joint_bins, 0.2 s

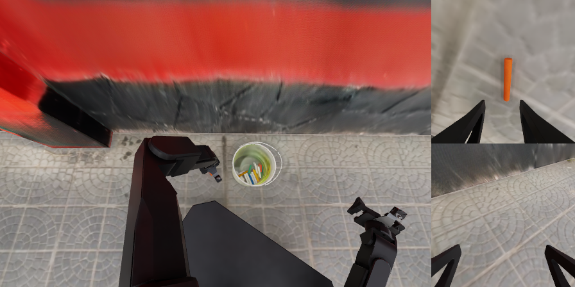R joints -7 9 -1 -85 0 1 35, 614 -281 256, 84 -10 -53, -2 -99 15, 99. L joints 42 -41 -101 58 -9 -35 -4, 430 363 50, 1 0 -100, -91 41 -1, 42. Torso joints 327. Base. Camera 300 254 950, 27 15 -95, 55 -84 2

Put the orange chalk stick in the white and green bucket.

128 128 128 128 128 128 128 253 127 128 128 128 128 128 128 109 128 128 128 128
